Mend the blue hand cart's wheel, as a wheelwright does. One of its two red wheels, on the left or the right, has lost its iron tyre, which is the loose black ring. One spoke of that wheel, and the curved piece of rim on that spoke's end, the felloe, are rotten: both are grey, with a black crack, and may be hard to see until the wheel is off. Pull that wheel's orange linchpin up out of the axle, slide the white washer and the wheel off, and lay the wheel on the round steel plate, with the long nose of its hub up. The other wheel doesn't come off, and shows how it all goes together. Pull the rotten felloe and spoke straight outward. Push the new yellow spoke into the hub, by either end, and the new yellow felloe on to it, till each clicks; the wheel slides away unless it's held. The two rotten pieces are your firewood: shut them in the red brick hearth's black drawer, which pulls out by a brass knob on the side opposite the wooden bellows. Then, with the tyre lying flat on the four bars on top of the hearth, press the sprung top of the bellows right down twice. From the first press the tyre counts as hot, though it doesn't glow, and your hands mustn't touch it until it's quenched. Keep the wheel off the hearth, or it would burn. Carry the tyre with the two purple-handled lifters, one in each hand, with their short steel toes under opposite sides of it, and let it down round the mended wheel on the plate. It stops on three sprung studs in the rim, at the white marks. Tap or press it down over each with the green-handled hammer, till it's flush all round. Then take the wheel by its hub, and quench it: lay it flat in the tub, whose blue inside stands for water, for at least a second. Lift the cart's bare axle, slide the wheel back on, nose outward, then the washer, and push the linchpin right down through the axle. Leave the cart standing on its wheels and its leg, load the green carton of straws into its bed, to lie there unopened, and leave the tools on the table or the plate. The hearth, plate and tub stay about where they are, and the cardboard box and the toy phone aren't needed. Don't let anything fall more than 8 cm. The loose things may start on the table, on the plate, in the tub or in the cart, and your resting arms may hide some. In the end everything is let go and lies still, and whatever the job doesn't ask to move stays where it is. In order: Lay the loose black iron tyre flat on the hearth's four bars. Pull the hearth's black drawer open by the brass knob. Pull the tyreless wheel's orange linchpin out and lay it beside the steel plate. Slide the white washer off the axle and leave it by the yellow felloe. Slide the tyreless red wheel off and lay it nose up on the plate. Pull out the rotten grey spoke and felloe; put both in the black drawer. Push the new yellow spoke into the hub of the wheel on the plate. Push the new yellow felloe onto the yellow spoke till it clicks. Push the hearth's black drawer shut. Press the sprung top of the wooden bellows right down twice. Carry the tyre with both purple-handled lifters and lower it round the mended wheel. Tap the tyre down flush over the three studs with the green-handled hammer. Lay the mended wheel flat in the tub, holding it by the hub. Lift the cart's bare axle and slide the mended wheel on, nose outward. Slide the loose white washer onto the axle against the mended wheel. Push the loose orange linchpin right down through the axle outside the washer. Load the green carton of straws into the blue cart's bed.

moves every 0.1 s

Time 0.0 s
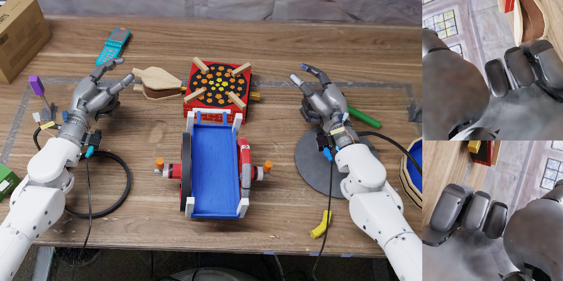C556 R551681418416487553462445425094e585654274 L453675416591489540468544584098e411652277

L497505494501503506460
L493509489502506513460
L487515484502508519460
L486517480503509522470
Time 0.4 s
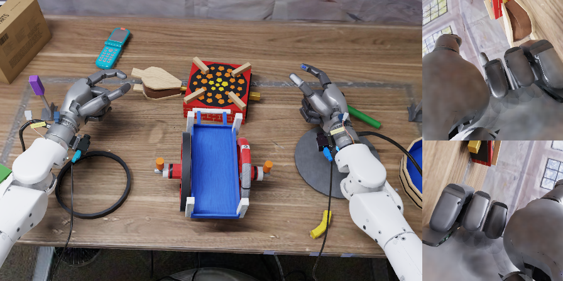C556 R551681418416487553462445425094e585654274 L450679411595506532468534589032e405649277

L486519478503510523489
L486519478503510523500
L486519479503510523500
L486518479502510523500
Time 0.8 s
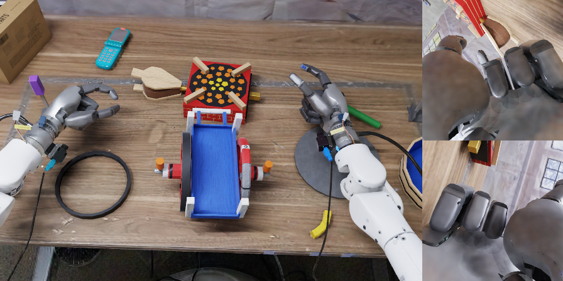C556 R551681418416487553462445425094e585654274 L445686403591536519473519594025e397643275

L486518479502510522500
L487516478503510522500
L488517478503510523500
L488517478503511523500
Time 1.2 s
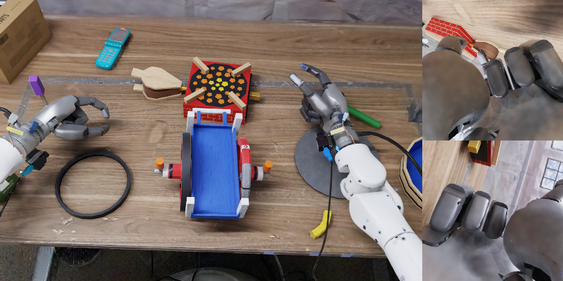C556 R551681418416487553462445425094e585654274 L439693394577564509483506598025e389636274

L489515479503510521500
L489515480503509520500
L492513483502508517500
L493511486502507514500
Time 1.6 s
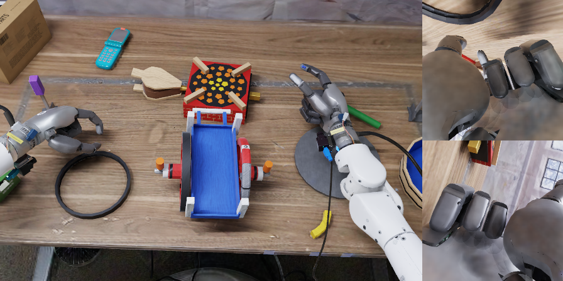C556 R551681418416487553462445425094e585654274 L435699387558582504494499600025e384630272

L495508490501505510500
L496506492501503507500
L499503495500502504500
L500502497
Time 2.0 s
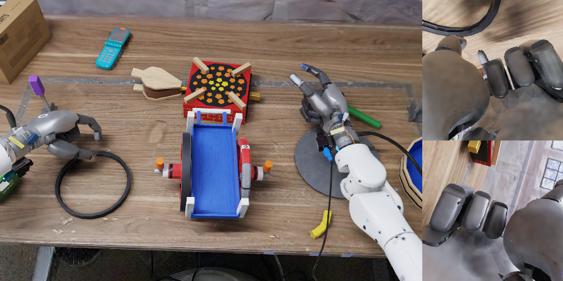C556 R551681418416487553462445425094e585654274 L434701385551586503499497600025e383627271

hold
hold
hold
L503508500
L506515500
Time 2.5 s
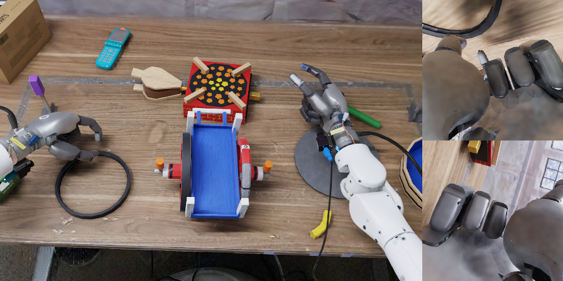C556 R551681418416487553462445425094e585654274 L434703384550586503499497600025e383628272

L509518500
L510516501
L508512502
L506509502
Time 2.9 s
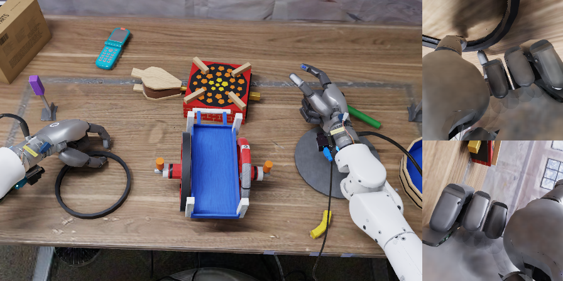C556 R551681418416487553462445425094e585654274 L437709384550586503499498600025e386632273

L503504501
hold
hold
hold
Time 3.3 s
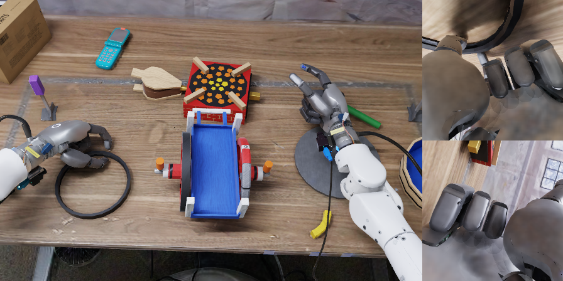C556 R551681418416487553462445425094e585654274 L438710384551586503499498600025e387633273

L500500501501500500475
L500500501501500500475
hold
hold
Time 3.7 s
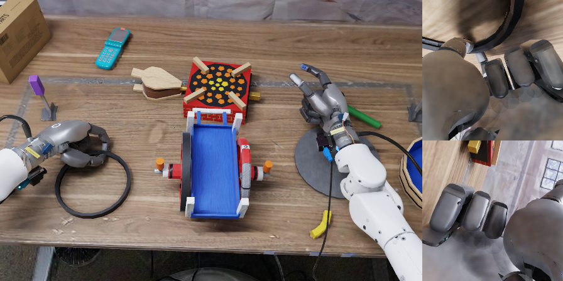C556 R551681418416487553462445425094e585654274 L438710385551586503499497600007e387632273

hold
L501486502
L501472505
L501463524501497500496
L501464539500495500496
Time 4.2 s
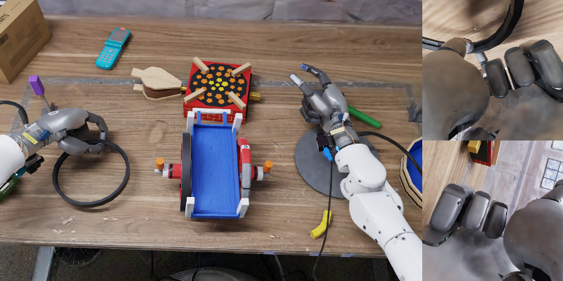C556 R551681418416487553462445425094e585654274 L438701390550587504496498600007e385630274

L505463548501494499496
L506462551502494499496
L514467551501494499496
L519472551501493500496
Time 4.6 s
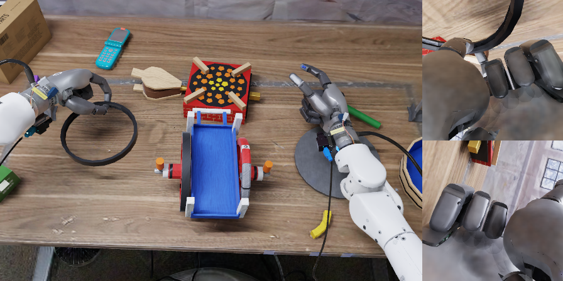C556 R551681418416487553462445425094e585654274 L441689409549587509487498599007e390632284

L528479548501493500496
L534483546501493499496
L540488543500494499496
L541491542500494499496
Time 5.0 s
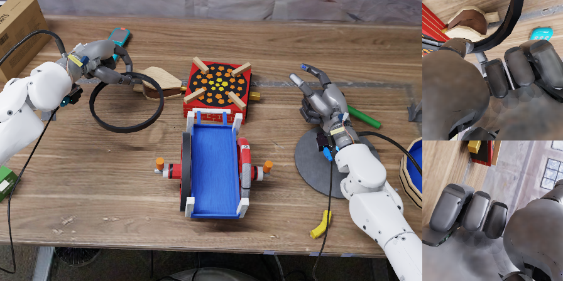C556 R551681418416487553462445425094e585654274 L455684427548587514477497597007e402635298

L542492542500493499496
L541493542500493500496
L545494538501493500496
L547496535501493500496
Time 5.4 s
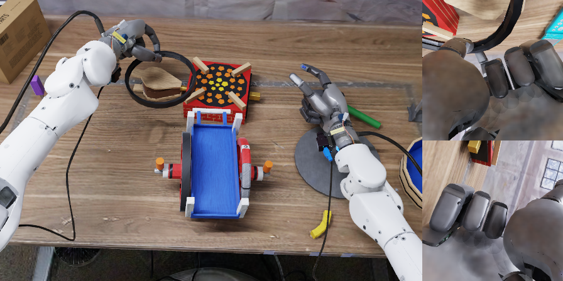C556 R551681418416487553462445425094e585654274 L472683443546587520466496594007e419635311

L552501525500494499496
L554504518499493499496
L553507510499494500496
L552507506500495500496
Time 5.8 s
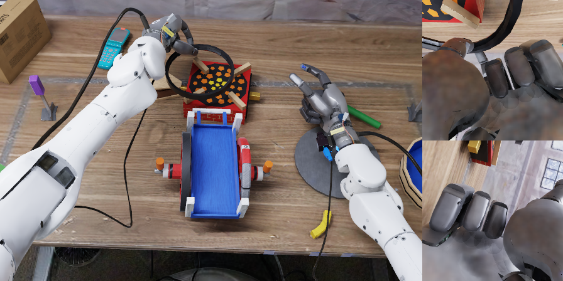C556 R551681418416487553462445425094e585654274 L493684449545586524458497591007e437633318

L538512504500496500496
L526518502499497500496
L510519501
L503517500
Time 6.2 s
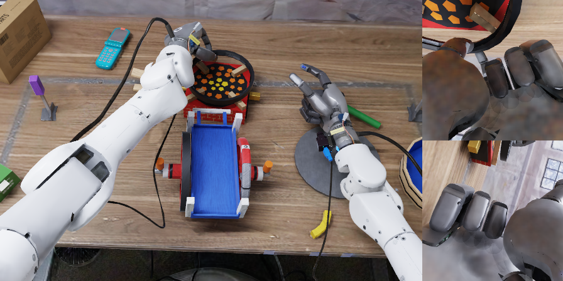C556 R551681418416487553462445425094e585654274 L502691449544586525455497589007e449631320

L499509500
L499503500
hold
hold
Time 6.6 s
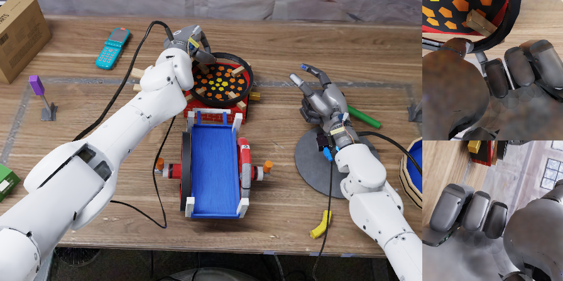C556 R551681418416487553462445425094e586654274 L501692449543587525455497589007e450630320

R497503501500497493460
R494506502501495487460
R493507504502493481463
R491509505501491477479
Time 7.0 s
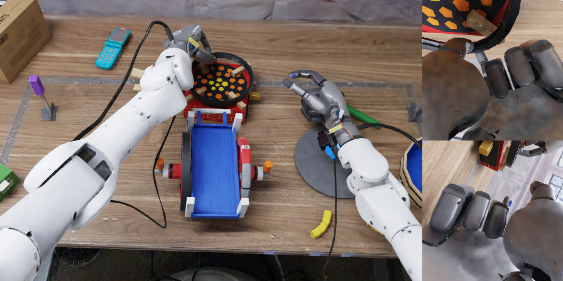C556 R548684418411505546457454422034e589651277 L501692449544586525454497589007e450630320

R491509506501491476494
R490507506502491476500
R488507506502490476500
R489507506502490477500
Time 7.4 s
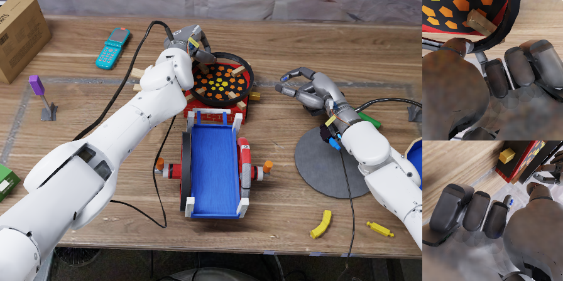C556 R544689420413535534455471416029e594646283 L502692449544586525454497589007e450630320

R489506506502490477500
R489507505501491476500
R488506506502491476500
R487506506502490477500
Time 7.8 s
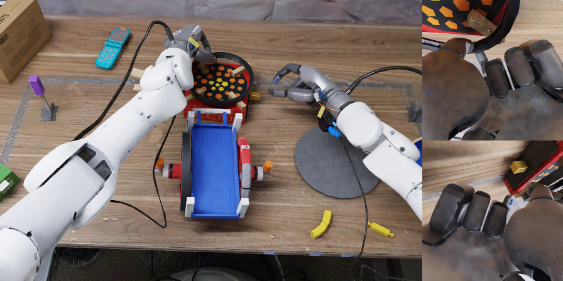C556 R540693422426563524459487410029e596641289 L502692449544586525454497589007e450630320

R488507505501490478500
R489505505502491479500
R490504505502493482500
R491503504501494485500
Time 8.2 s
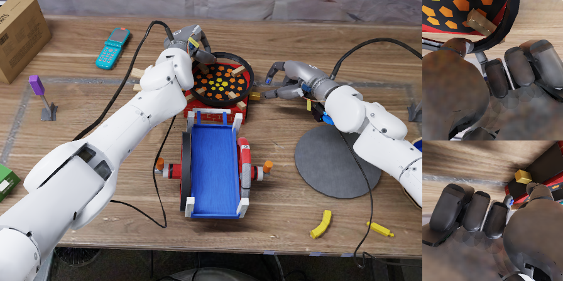C556 R537696424445582517468498405029e596636295 L502692449544586525454497589007e450630320

R493502503501495489500
R493501502501496492500
R495501501500498496500
R497500500
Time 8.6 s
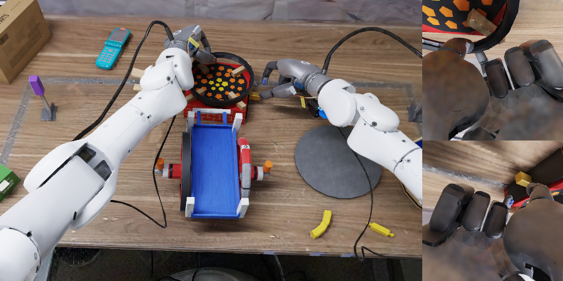C556 R536697425452586516472502404029e595635298 L502692449544586525454497589007e450630320

hold
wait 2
R495507500
R492515501
R489518501500501500500
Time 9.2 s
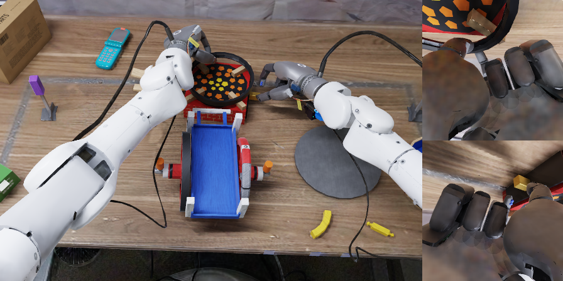C556 R534700425452587516471502404029e593636299 L502692449544586525454497589007e450630320

R490517502
R492514502
R494511502
R497505502
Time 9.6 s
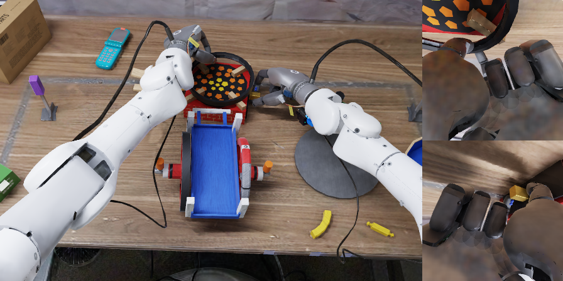C556 R531706426453587516471501404029e589637300 L502692449544586525454497589007e450630320

R498501501
hold
hold
R499499500500500500470
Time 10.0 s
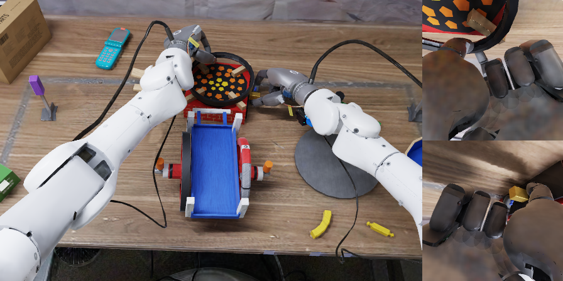C556 R531706426453587516471501404021e589637300 L502692449544586525454497589007e450630320

R499499500500500500470
R499499500500500500490
R499499500500500500490
R499499500500500500490
R513499499
R526499497
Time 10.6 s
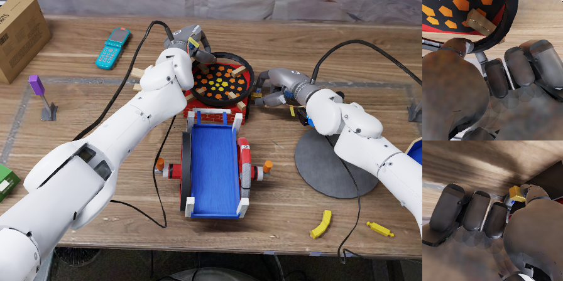C556 R534706425453587516471501404012e590637300 L502692449544586525454497589007e450630320

R537499495
R539500495
R538500495
R536500496
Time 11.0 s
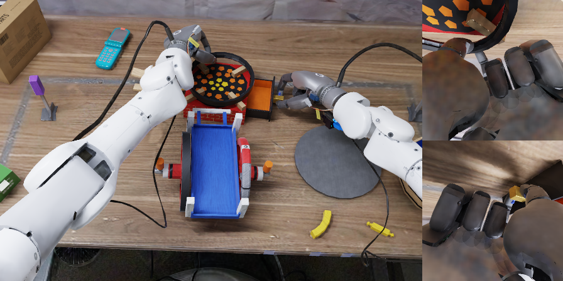C556 R547706423453587516471501404012e596635297 L502692449544586525454497589007e450630320

R528500497
R522500498
R513500499
R507500500
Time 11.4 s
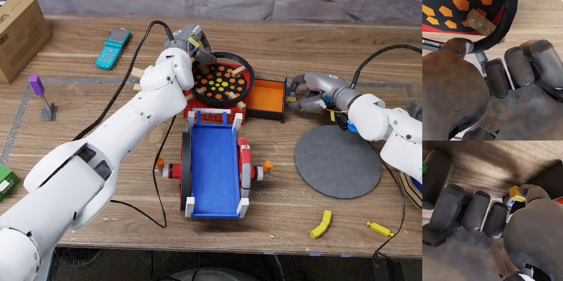C556 R553706422453587516471501404012e599634295 L502692449544586525454497589007e450630320

R504500500
R504500500
R504500500
R503500500
R503500500
R502500500
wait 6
R501500501500500500520
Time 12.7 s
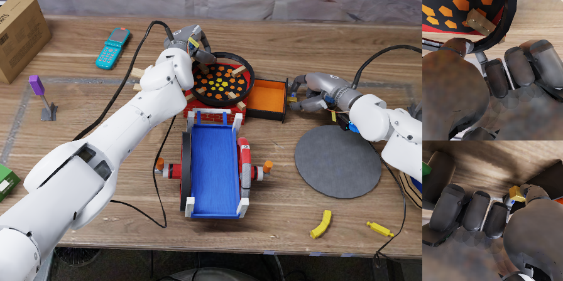C556 R554706422453587516471501404013e599634295 L502692449544586525454497589006e450630320

R501500501500500500520
R501500501500500500513
R498499500
R498498500
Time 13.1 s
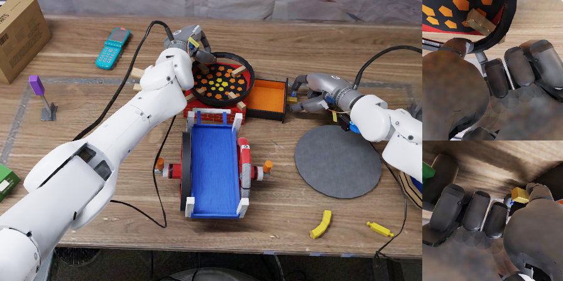C556 R555706422453587516470501405027e599634295 L502692449544586525454497589006e450630320

R498498501
R498499500
R502486498
R506473496
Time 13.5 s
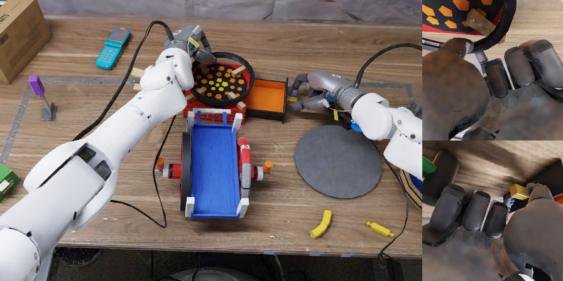C556 R556703421453587516470501405027e601633293 L502692449544586525454497589006e450630320

R502470479501495506500
R493475461501491512500
R489487449500489513500
R487491446500488514500
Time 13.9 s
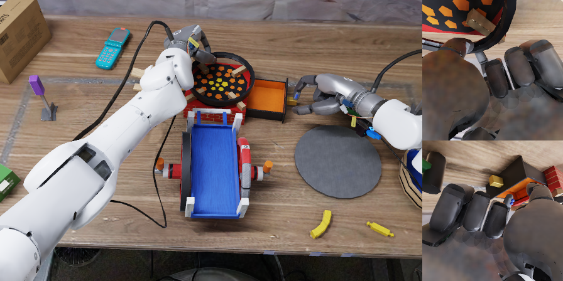C556 R552692407437577511482499402027e609630284 L502692449544586525454497589006e450630320

R486492446500488514500
R487492447500489514500
R488492447500489514500
R487492447500488514500
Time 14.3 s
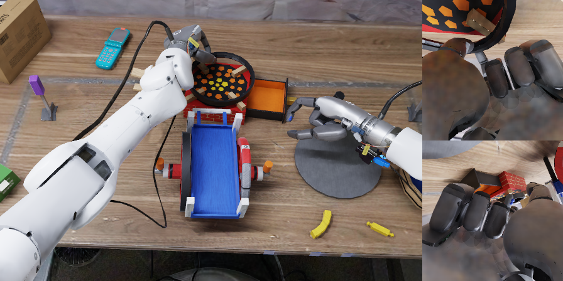C556 R546687386421562500499499400027e613631277 L502692449544586525454497589006e450630320

R488493451500489513500
R489494454500490512500
R489496460499492510500
R489498466499493509500
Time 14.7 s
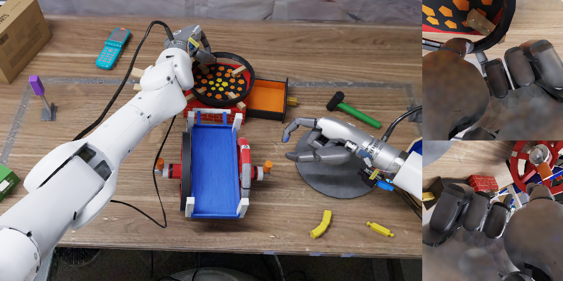C556 R541683370413548490512501401027e612633273 L502692449544586525454497589006e450630320

R491499474500494507500
R493500481500496505500
R496500490499498502500
R497501495
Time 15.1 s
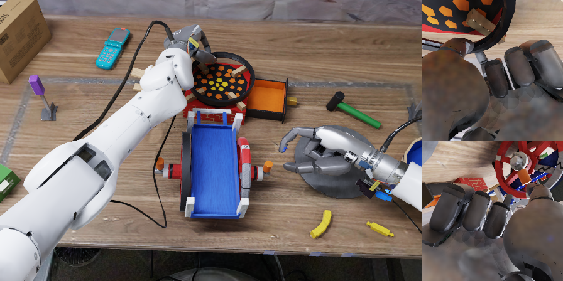C556 R539682364411543486516501401027e611634272 L502692449544586525454497589006e450630320

R498501497
R498502498
R498502498
R498501498
R498501498
R498501498
R498501498
R498501498
R498501498
R498501498
R499500499
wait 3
R492503498500500500505
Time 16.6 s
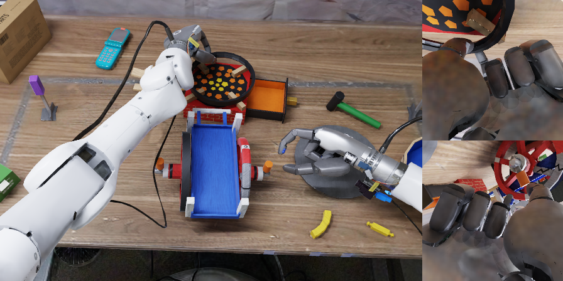C556 R539683363411544486516501401028e611635272 L502692449544586525454497589006e450630320

R485507496500500500505
R482508494
R484507495
R487505497
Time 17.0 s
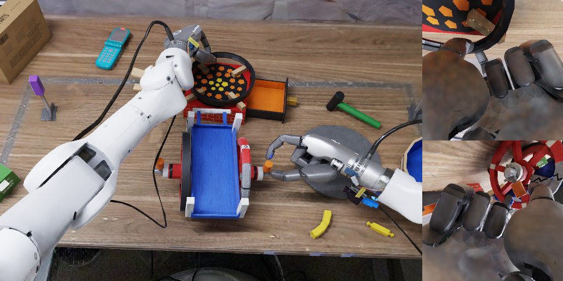C556 R533686361411544485517501401031e610636271 L502692449544586525454497589006e450630320

R489503499
R494501500
hold
hold
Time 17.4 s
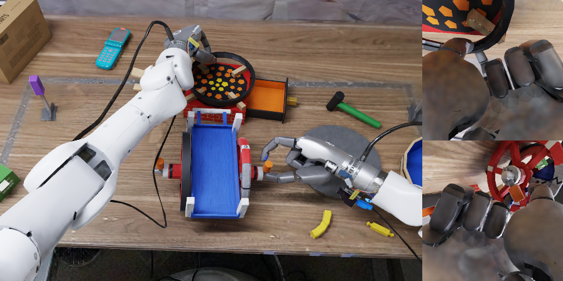C556 R530687361411543485517501401031e609637271 L502692449544586525454497589006e450630320

hold
R500499501500500501467
R500499501500500501467
R501500501500500500488
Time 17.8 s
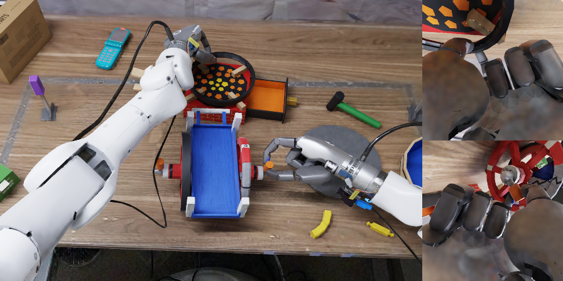C556 R530686361411543485517501401014e609637271 L502692449544586525454497589006e450630320

R501500500500500500488
R501500500500500500488
R501491500
R502481500
R503471499
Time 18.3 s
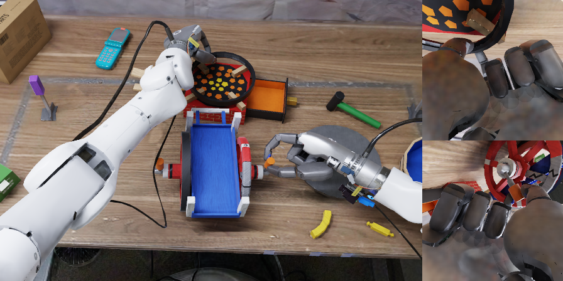C556 R531681362411542486516501401014e612635270 L502692449544586525454497589006e450630320

R504466497
R505482505505498490490
R505500514508497480490
R506507523510498477490
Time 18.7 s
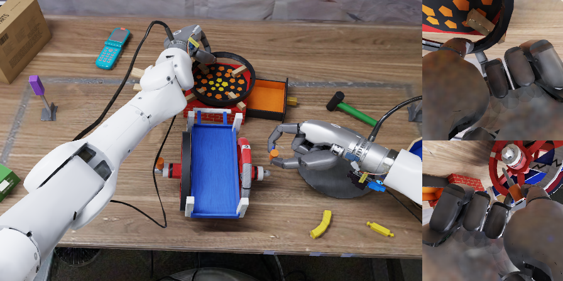C556 R533678364420559487519503402014e617627270 L502692449544586525454497589006e450630320

R505507526511498478490
R504510525510497478490
R504510525510497477490
R504509526511498477490
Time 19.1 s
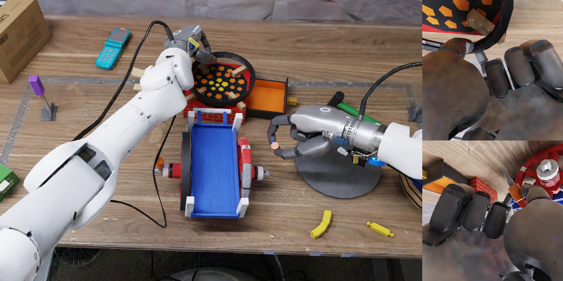C556 R536685374446584493525508404014e618624274 L502692449544586525454497589006e450630320

R502509525510498478490
R501510524510497478490
R500511523510497478490
R499512523510497479490
